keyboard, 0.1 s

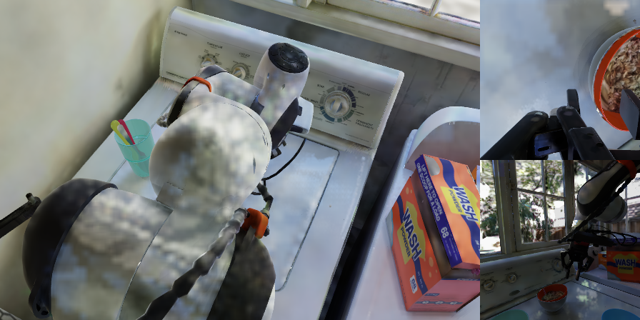R 31 773 627, -14 96 22, -52 -26 81, 35. Camera 908, 0 79 61, 100 0 0

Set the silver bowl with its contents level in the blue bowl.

> x1
